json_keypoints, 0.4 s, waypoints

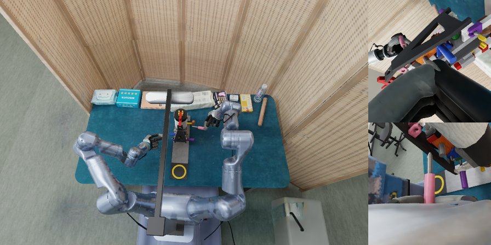R 426 -140 270, -51 62 -60, 74 -5 -68, 14, tips -9 104 113, -23 115 143, -29 85 92, -45 83 82, -60 78 70. L 389 90 222, 52 -85 -6, 51 36 -78, 30, tips -2 93 115, 16 118 144, 19 65 66, 34 65 59, 50 71 53. Camera -83 -48 1322, 46 2 -89, 5 -100 0
{"right": {"points": [486.7, -214.9, 341.3, 413.4, -139.5, 281.1, 438.6, -141.2, 258.0], "thumb": [-8.5, 104.4, 112.6], "index": [-22.7, 114.6, 142.7], "middle": [-29.5, 84.8, 92.0], "ring": [-45.0, 82.8, 82.1], "little": [-60.0, 78.1, 70.2]}, "left": {"points": [326.6, 192.3, 229.9, 401.5, 99.1, 202.9, 376.1, 80.9, 242.0], "thumb": [-2.2, 92.9, 115.4], "index": [16.0, 118.2, 143.7], "middle": [18.7, 65.1, 66.2], "ring": [33.8, 65.4, 59.1], "little": [50.0, 71.2, 53.3]}}

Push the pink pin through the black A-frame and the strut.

{"right": {"points": [484.4, -156.5, 358.4, 406.4, -95.0, 290.4, 421.0, -94.8, 276.7], "thumb": [-8.5, 104.4, 112.7], "index": [-22.7, 114.5, 142.6], "little": [-60.1, 78.1, 70.3]}, "left": {"points": [309.6, 165.1, 228.7, 396.6, 82.1, 205.5, 378.7, 65.7, 247.4], "thumb": [-2.5, 93.7, 113.7], "index": [16.1, 116.7, 143.2], "middle": [18.6, 65.1, 66.1], "little": [49.9, 71.3, 53.2]}}
